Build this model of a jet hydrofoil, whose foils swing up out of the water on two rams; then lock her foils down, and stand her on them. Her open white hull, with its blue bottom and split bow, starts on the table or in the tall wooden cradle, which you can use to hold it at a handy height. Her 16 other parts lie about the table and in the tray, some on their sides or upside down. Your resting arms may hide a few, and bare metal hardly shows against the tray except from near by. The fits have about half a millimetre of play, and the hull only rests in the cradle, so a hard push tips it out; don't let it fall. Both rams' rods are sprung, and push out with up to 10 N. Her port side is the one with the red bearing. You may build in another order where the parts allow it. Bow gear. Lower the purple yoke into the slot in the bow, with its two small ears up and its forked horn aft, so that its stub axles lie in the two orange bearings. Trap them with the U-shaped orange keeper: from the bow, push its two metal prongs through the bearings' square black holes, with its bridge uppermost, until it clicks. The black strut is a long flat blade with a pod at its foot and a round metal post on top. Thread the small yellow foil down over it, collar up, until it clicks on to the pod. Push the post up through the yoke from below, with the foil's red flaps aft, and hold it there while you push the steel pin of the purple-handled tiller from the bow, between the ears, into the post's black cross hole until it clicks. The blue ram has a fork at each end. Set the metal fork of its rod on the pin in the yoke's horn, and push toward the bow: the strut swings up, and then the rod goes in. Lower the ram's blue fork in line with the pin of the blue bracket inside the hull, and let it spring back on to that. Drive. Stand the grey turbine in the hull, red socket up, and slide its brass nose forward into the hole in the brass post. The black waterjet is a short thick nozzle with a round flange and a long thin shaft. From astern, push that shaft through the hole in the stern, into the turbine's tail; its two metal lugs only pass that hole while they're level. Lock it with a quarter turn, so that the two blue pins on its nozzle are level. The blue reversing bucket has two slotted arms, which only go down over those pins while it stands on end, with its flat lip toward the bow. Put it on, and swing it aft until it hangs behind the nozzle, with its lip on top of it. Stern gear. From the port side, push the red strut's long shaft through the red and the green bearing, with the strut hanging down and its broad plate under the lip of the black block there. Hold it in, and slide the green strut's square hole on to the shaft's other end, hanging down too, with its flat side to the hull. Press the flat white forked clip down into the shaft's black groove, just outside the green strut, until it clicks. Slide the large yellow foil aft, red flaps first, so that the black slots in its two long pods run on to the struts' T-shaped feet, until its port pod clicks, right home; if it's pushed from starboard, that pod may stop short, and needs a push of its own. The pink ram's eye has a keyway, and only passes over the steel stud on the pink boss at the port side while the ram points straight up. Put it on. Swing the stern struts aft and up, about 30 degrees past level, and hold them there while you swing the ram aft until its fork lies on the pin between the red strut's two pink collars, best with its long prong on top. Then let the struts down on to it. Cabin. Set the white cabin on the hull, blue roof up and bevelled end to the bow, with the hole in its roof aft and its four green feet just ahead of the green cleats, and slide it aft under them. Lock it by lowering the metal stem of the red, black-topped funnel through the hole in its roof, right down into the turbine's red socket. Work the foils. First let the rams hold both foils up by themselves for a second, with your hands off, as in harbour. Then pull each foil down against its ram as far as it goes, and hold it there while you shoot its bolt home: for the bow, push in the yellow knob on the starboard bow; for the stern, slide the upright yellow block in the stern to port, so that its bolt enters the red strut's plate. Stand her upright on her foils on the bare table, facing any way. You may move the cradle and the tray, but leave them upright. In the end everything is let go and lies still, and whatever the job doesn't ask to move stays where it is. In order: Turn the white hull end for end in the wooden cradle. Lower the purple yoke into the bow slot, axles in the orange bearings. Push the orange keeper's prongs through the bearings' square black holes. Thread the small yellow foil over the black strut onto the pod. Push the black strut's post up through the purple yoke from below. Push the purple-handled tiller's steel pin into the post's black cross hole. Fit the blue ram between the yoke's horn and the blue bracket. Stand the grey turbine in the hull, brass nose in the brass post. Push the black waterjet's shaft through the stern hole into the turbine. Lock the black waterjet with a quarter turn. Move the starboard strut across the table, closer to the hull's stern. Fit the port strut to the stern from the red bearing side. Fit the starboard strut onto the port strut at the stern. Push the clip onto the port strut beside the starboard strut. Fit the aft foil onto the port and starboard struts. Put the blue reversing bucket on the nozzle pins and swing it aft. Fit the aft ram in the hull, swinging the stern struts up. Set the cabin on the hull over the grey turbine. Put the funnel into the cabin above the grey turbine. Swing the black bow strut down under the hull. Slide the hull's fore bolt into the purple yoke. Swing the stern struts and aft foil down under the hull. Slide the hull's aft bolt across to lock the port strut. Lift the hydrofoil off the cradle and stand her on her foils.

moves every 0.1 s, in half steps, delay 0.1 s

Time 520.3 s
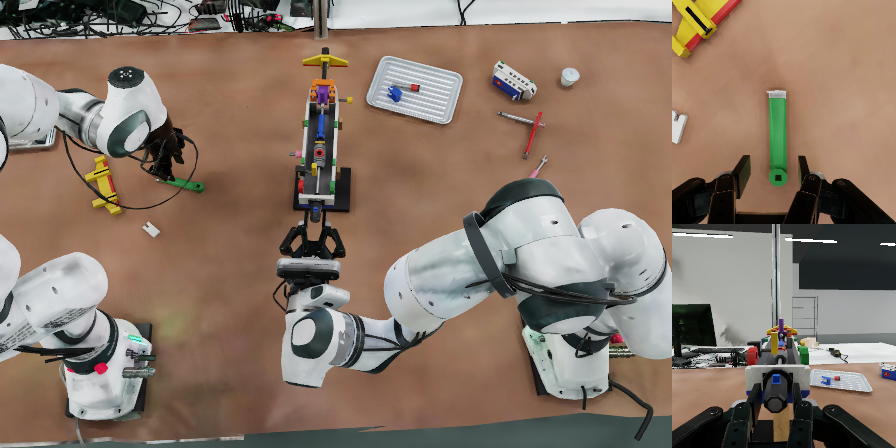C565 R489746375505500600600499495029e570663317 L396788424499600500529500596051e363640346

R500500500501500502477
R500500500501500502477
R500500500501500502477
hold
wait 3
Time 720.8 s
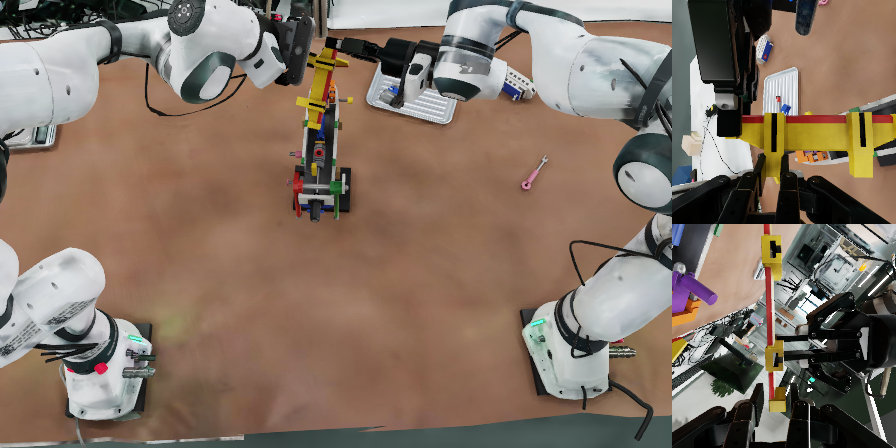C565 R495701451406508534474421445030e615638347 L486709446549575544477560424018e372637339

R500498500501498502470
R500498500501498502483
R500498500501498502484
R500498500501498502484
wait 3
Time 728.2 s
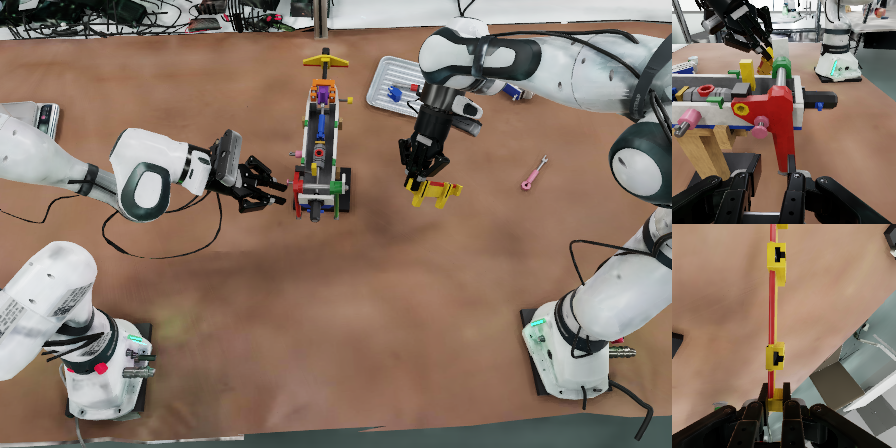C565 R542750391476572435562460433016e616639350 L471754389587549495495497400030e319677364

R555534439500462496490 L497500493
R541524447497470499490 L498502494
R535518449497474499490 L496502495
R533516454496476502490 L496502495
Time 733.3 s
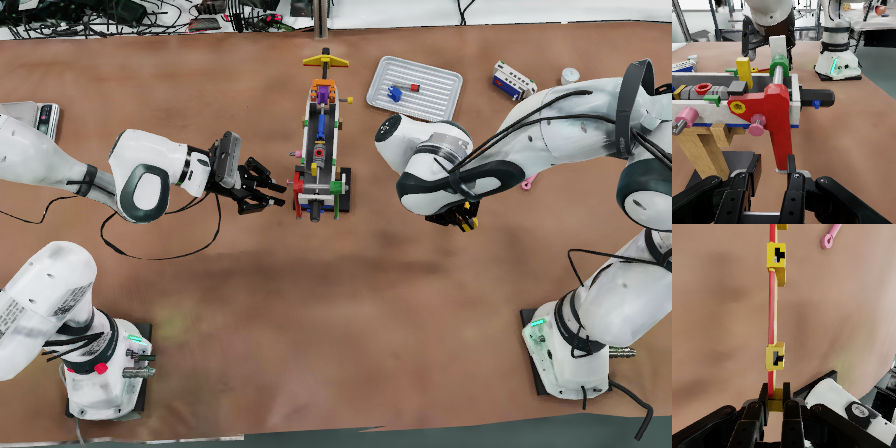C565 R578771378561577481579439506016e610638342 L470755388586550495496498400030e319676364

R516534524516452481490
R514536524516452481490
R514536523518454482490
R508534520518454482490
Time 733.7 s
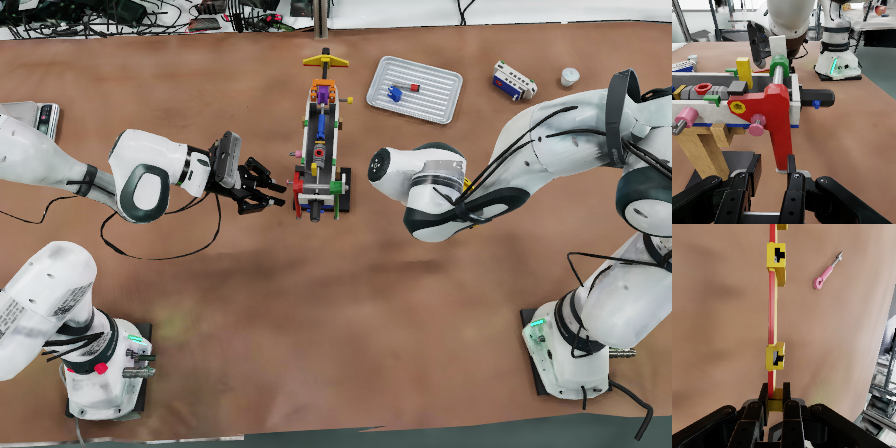C565 R582774382570572504570431521016e608638340 L470755388586550495496498400030e319676364

R502532516520454481490
R486530512521454483490
R473530509522454485490
R453526502522454485490
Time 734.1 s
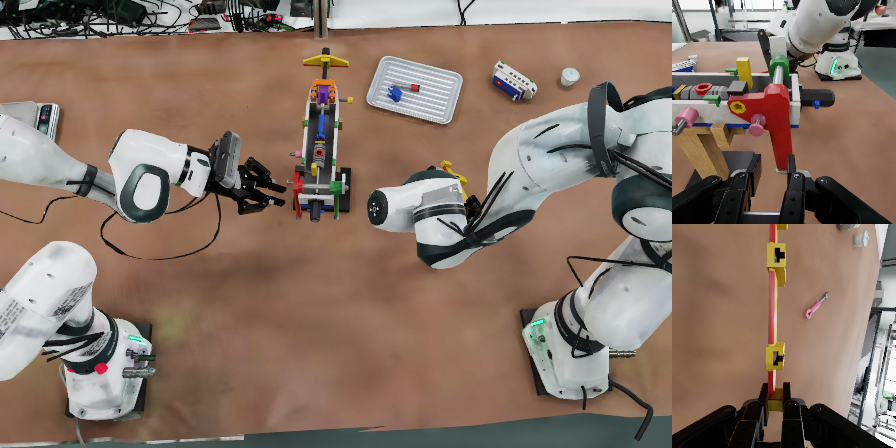C565 R584776386572563528556423530016e605639340 L470755388586550495496498400030e319676364

R439524499523454486490
R421518491524456486490
R409512488524460486490
R413510488521470489490
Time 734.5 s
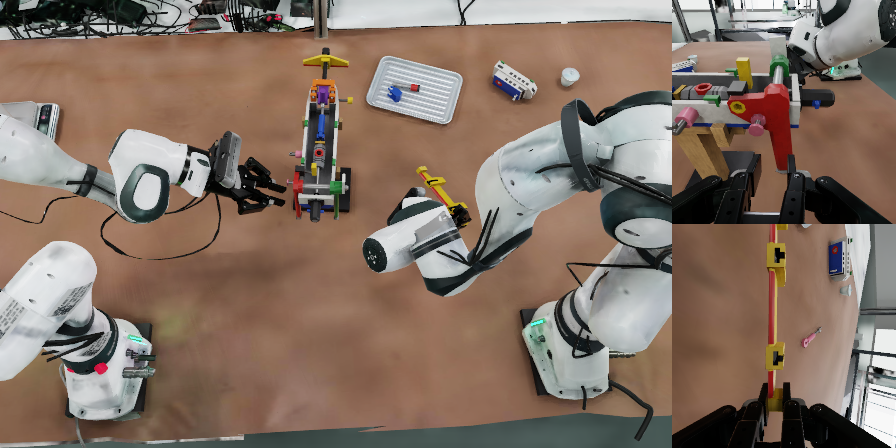C565 R577777385565556551543417535016e600641338 L470755388586550495496498400030e319676364

R405508489521472489490
R399508490522470491490
R406510491522474491490
R401512486522472491490
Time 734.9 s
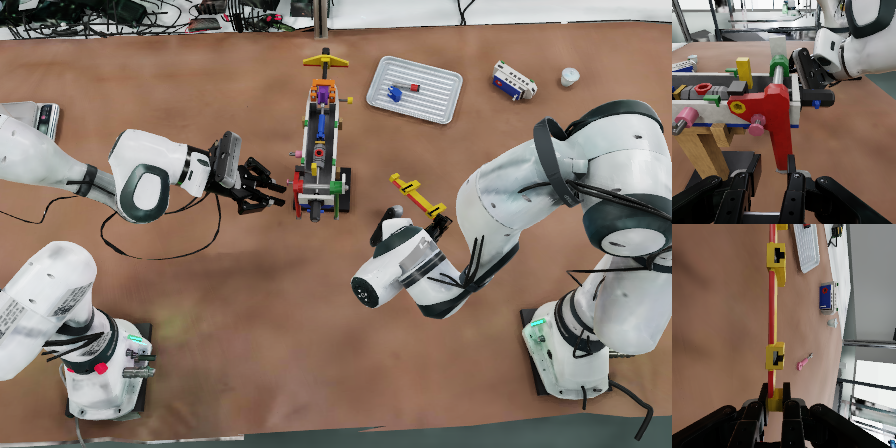C565 R565776383557548567533412535016e593645337 L470755388586550495496498400030e319676364

R398512483522470491490
R404514483522472491490
R402514482523472493490
R397514481523470493490
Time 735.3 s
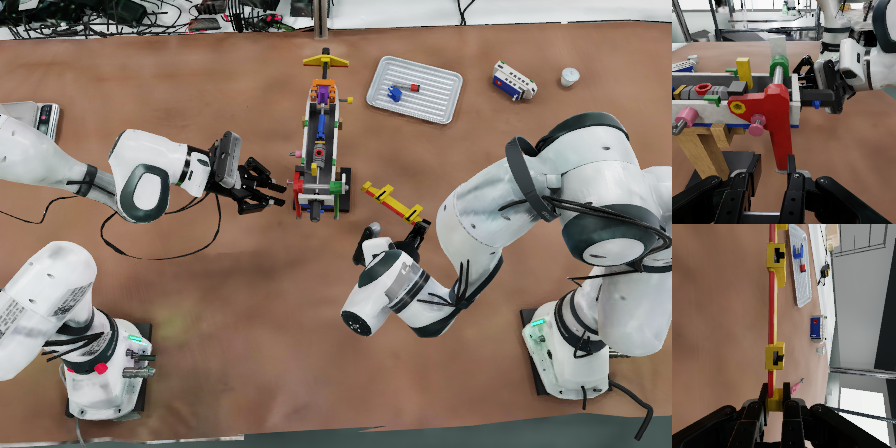C565 R552775381547539579523408532016e586649335 L470755388586550495496498400030e319676364

R404514483521472494490
R401514480521472494490
R398512479523470493490
R406512482521472494490
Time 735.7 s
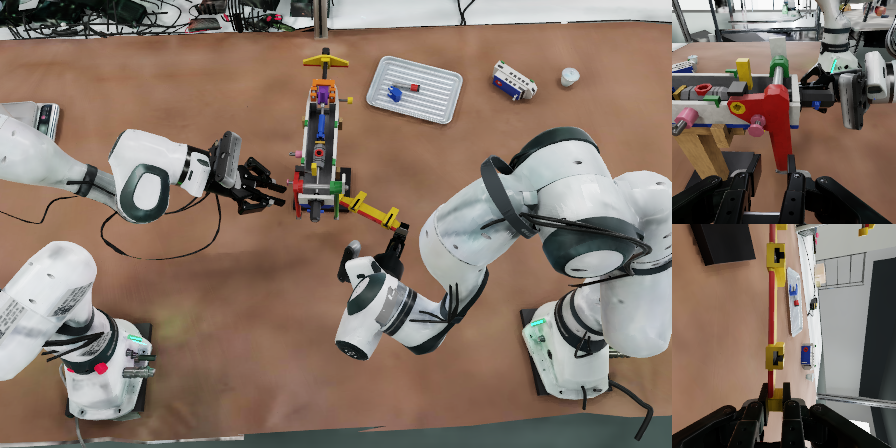C565 R539775379534531589515405527016e579654333 L470754388587550495496498400030e319676364

R403512479522472491490
R399512481522470491490
R404512483520470490490
R406516504520472490490
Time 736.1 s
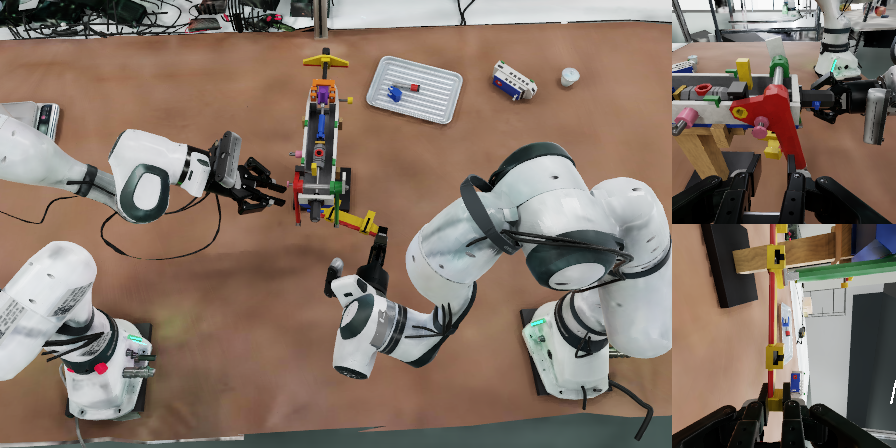C565 R526774377520522595509403521016e574659330 L470754388587550495496498400030e319676364

R409518526521472489490
R416518537520474490490
R442520558514484492490
R466524566510492494490
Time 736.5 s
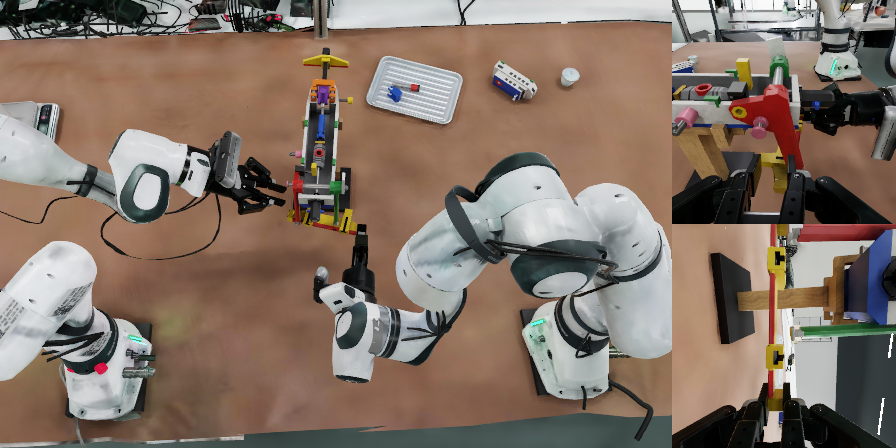C565 R514774380506514599503401514016e570663329 L470754388587550495496498400030e319676364

R479524569507496495490
R486528560
R485520549
R488514539
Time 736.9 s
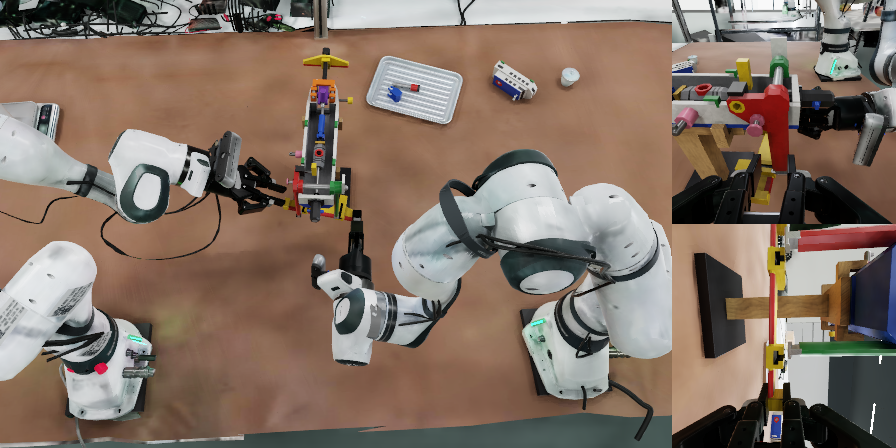C565 R512774389504510599501401510016e569664331 L470754388587550495496498400030e319676364

R487508531
R487506527
R488500518
R487496512
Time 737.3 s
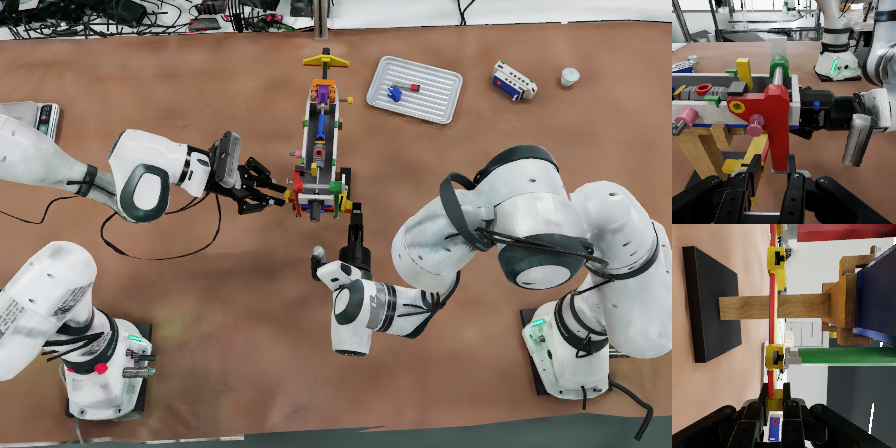C565 R512774393505510599501400510016e569664333 L470754388587550495496498400030e319676364

R488490507
R489486505
R491488504
R493494505
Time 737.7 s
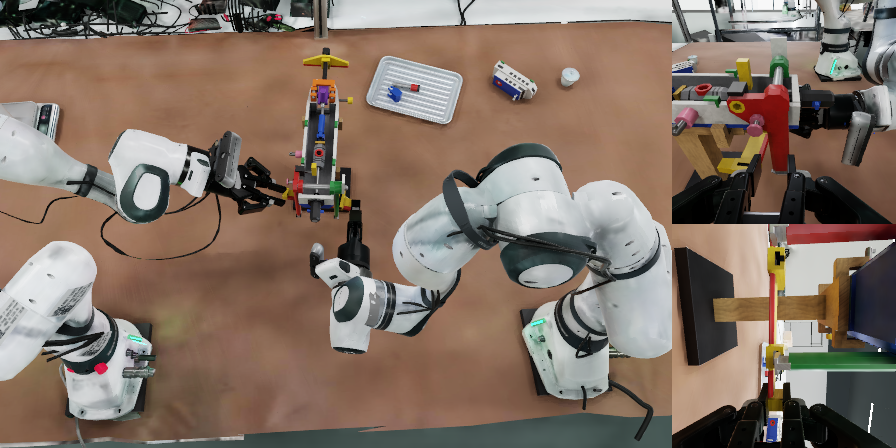C565 R511772394505509599501400509016e570663333 L470754388587550495496498400030e319676364

R497502503
R499506503
R499508503
R499508503
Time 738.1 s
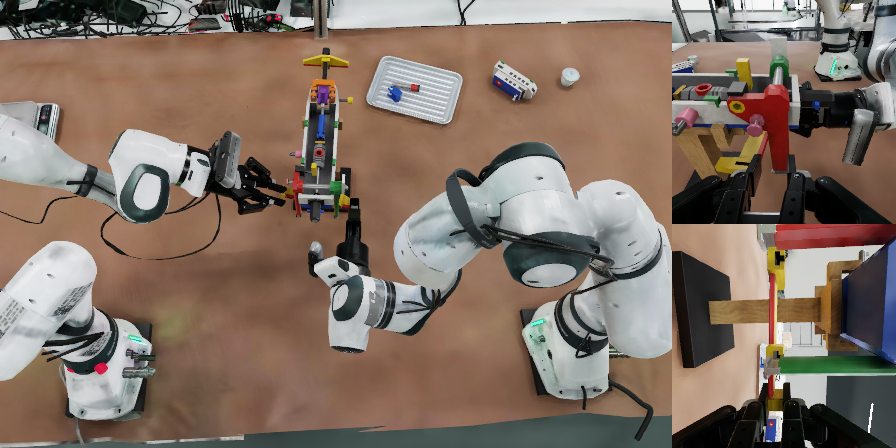C565 R511770394505509599501400509016e570663333 L470754388587550495496498400030e319676364

R499508503
R499508503
R499508503
R502506504
R502504504
hold
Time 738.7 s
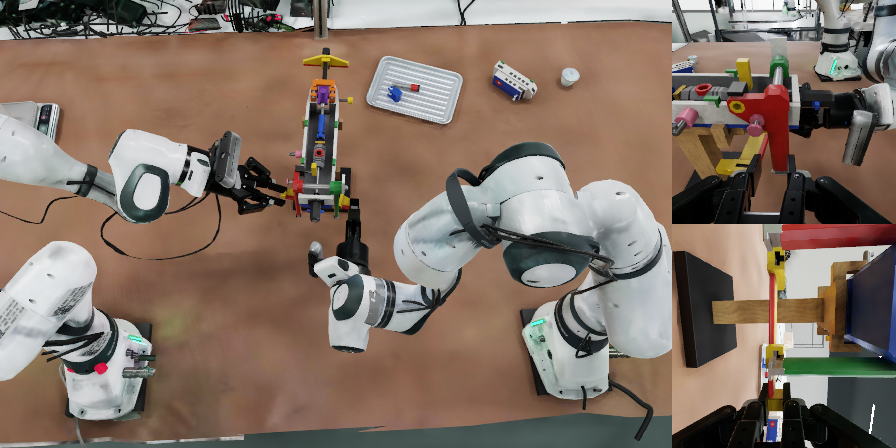C565 R511771394504510599501401510016e570663333 L470754388587550495496498400030e319676364

hold
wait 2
L513508499498500501506
L526516496496500500506
L525516498496500500506
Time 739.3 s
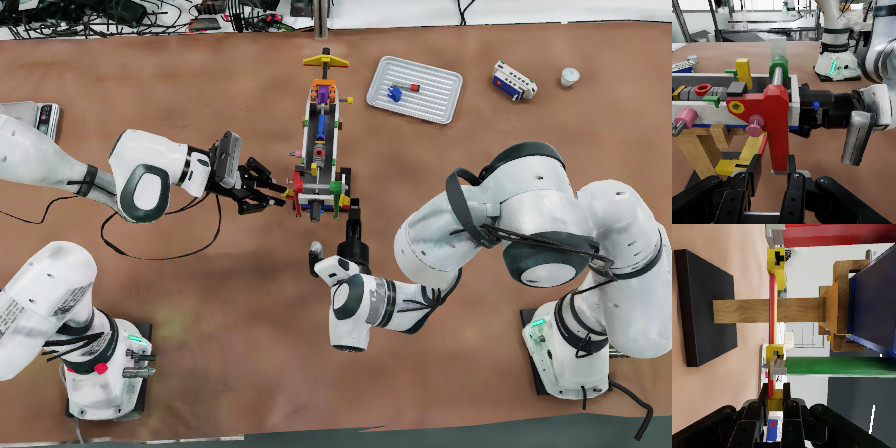C565 R511771395504511599500401511016e570663333 L471755388587550495495498400032e319676364

L530520501
L531518502
L528516504494498500500
L526516505494498500500
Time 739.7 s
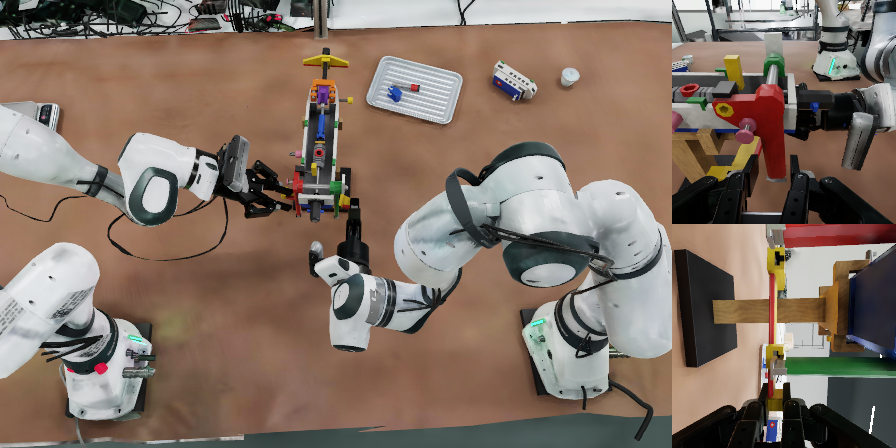C565 R511771395504510599500401510016e571663333 L475757387587550494494497400035e323677368

L522514506494498500500
L518514508494496500500
L517514506496496500500
L517514506
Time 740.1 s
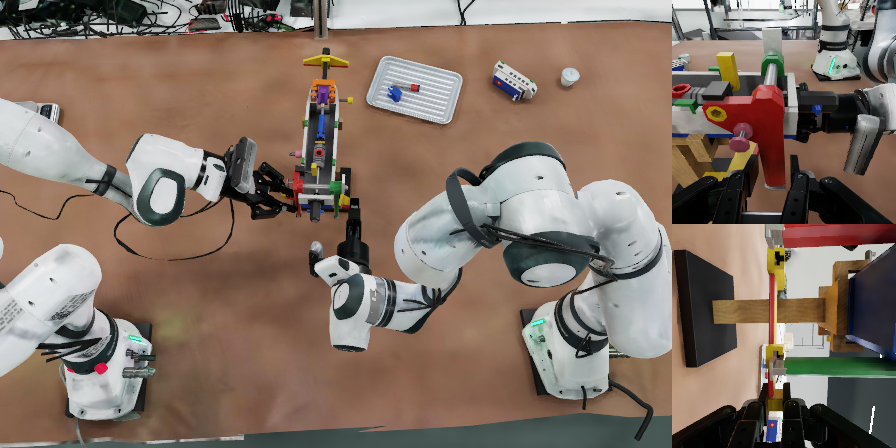C565 R511771395504510599500401510016e571662333 L478758386586550493494497400035e327677371

L517512504
L513510505
L509508505
L505506507
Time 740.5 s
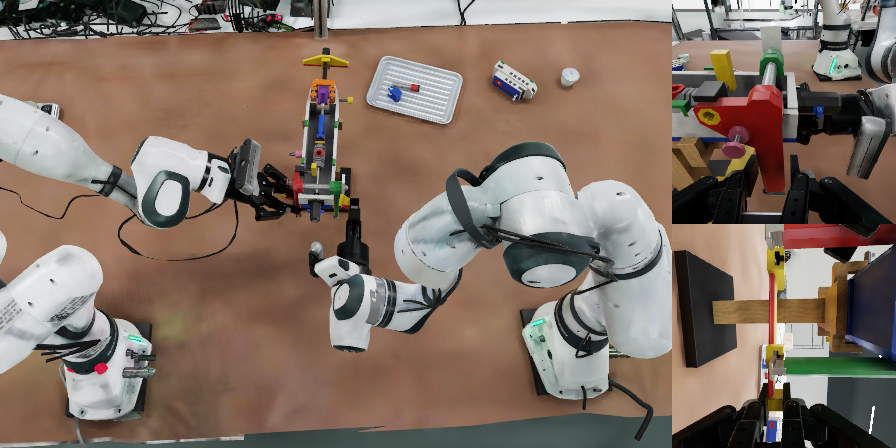C565 R511771395504510599500401510016e571662333 L480759386586550493494497400035e329678373

L502506506
L500506506494498500500
L500506506494498500500
L500506506
L502506504
L502506504
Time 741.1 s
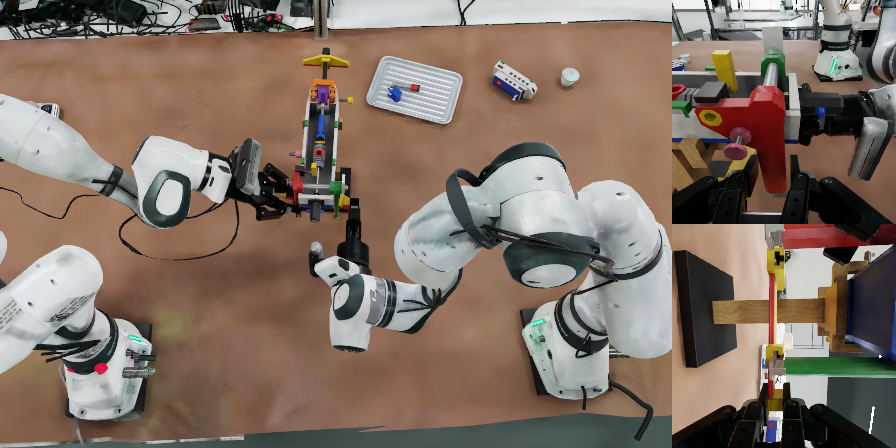C565 R511771395504510599500401510016e571662333 L480759387587550494495496400035e329678374

L501506502
L501506502
L501506502
L501504502
L502504499
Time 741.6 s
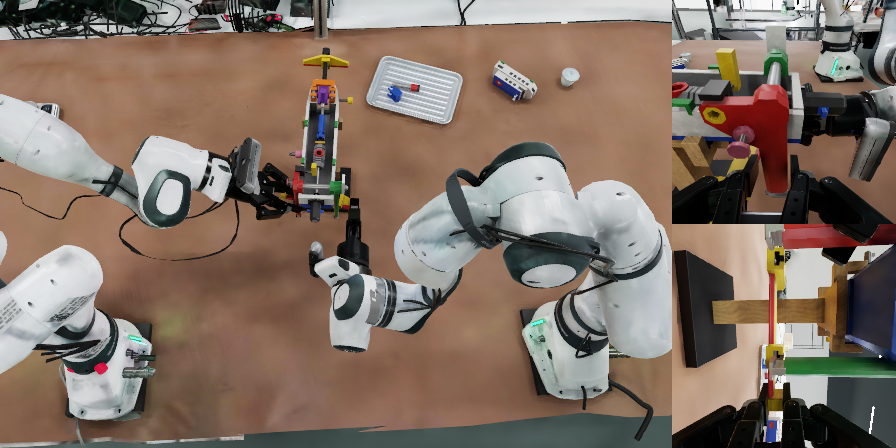C565 R511771395504510599500401510016e571662333 L480760387587549494495496400035e329678374

L502504499
L501504497
L502504499
L501504497
L502504499
L502504499
L501504497
L501504497
L501504497
L501504497
L501504497
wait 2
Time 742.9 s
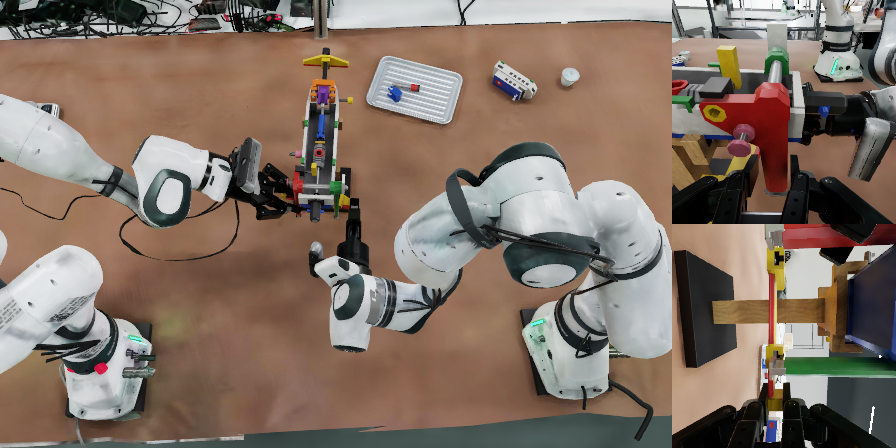C565 R511771395504510599500401510016e571662333 L480760387587550493495495400035e329679374

hold
hold
hold
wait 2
L500500500502500499464
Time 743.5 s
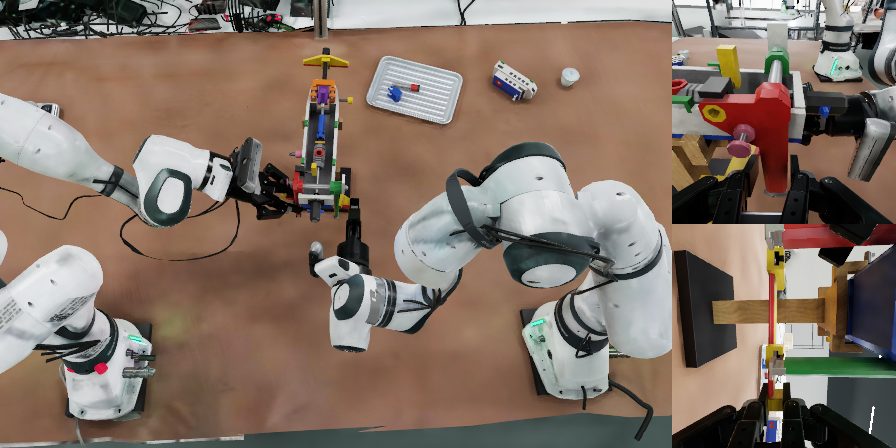C565 R511771395504510599500401510016e571662333 L480760387586550493495494400035e329679374

L500500500502500499464
L500500500502500499465
L500500500502500499475
L500500500502500499475
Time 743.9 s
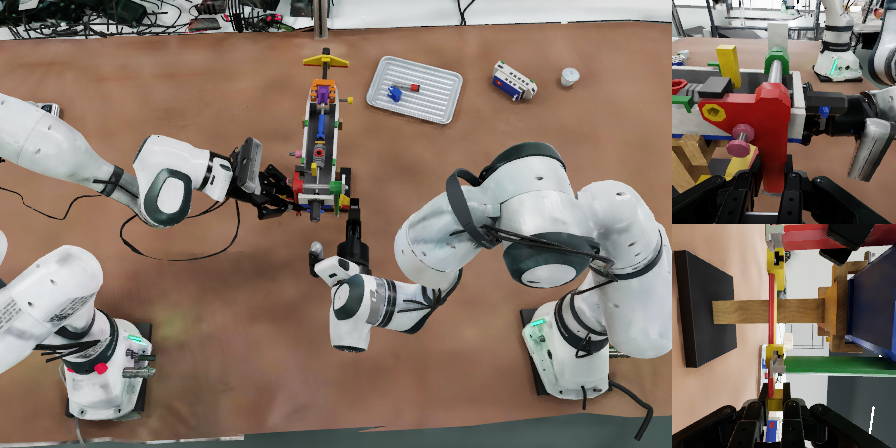C565 R511771395504510599500401510016e571662333 L480760387586550493495494400025e329679374

L500500500502500499475
hold
hold
hold
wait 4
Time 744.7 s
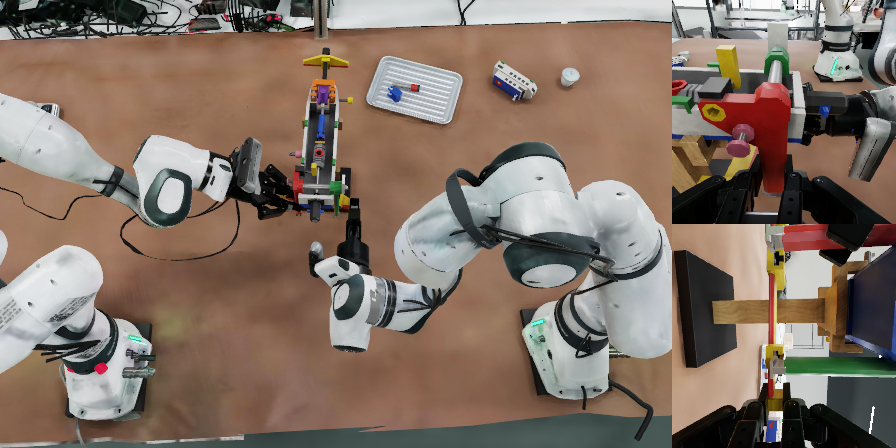C565 R511771395504510599500401510016e571662333 L480760387587550493495495400025e329679374

hold
R500500500502498499490
R499498503502494499490
R499498503504492498490
R498496505506490500490
R496494506508488499490
R494492507509486501490
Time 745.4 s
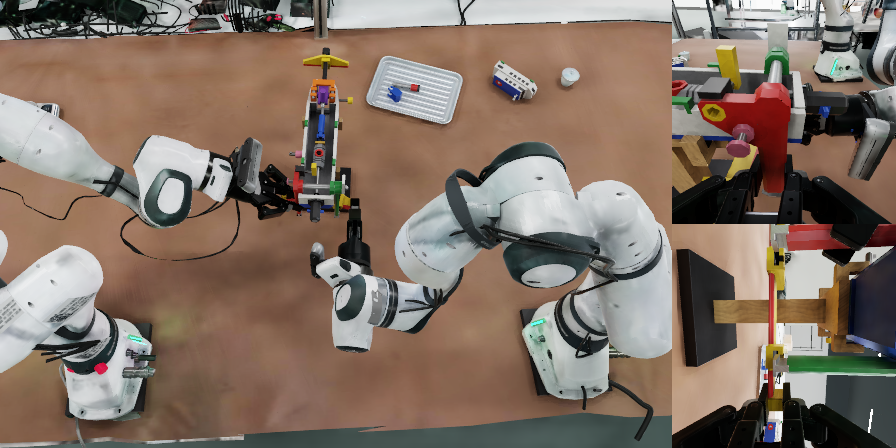C565 R511771395502509600499400509016e571662333 L480760387587549493495495400025e329679374

R494492507509486501490
R495490504509486501490
R495490504509486501490
R494488502509486501490
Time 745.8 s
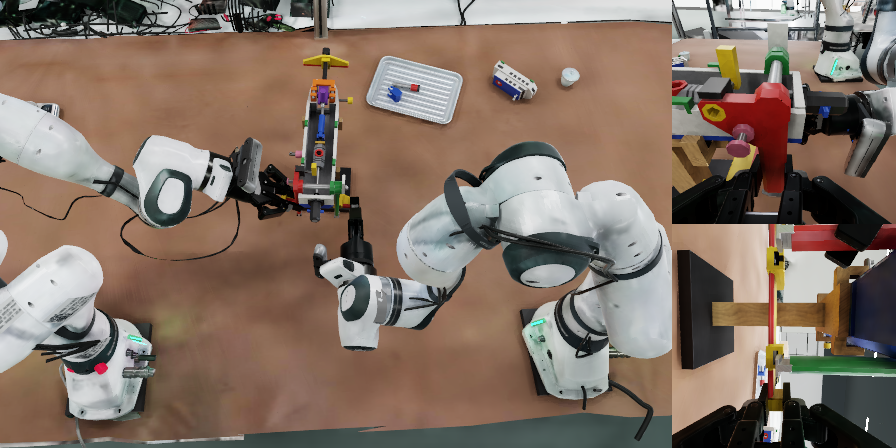C565 R511772396497507600497400507016e571662333 L480760387587549493495495400025e330679374

R496488500507490501490
R496488495505492502490
R494488496505494502490
R494488496503494503490
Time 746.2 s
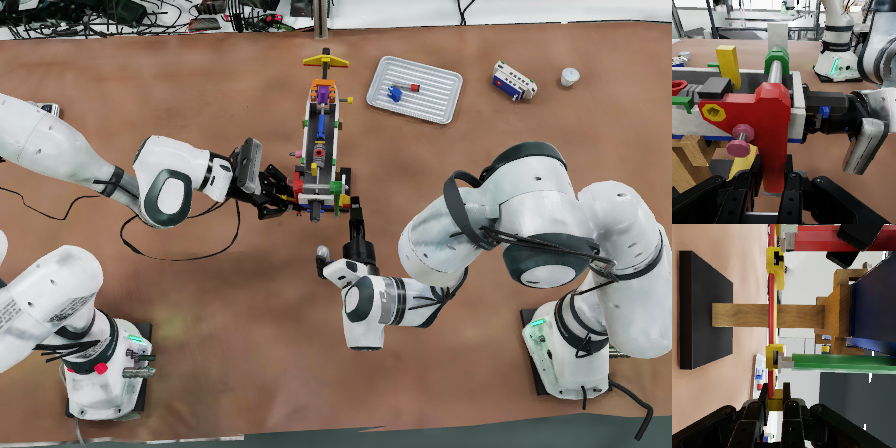C565 R511772396494506600496400505016e571662333 L480760387587549493495495400025e330679374

R495488498503494503490
R496488500503494503490
R496490500503496503490
R496492500503496503490
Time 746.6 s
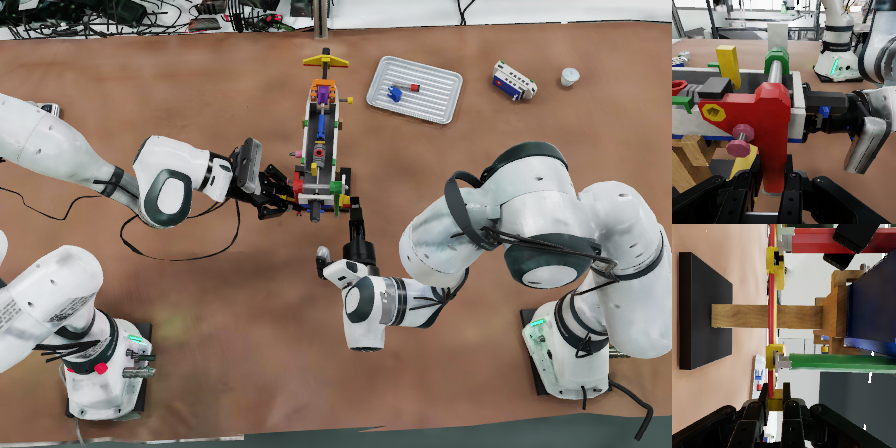C565 R511771396494505600496400505016e571662332 L480760387587549493495495400025e330679374

R494492500503496503490
R494492500503496503490
R494492500503496503490
R494492500503496503490
R494492500503496503490
R496494500503496503490
R497494499
R501496497
